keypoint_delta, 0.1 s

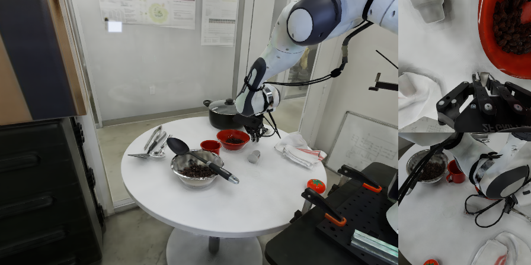R 293 500 948, 15 98 12, -69 2 72, 16. Camera 520, 0 44 90, 100 -1 0

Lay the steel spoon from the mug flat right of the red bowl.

R500506505521500480478500525
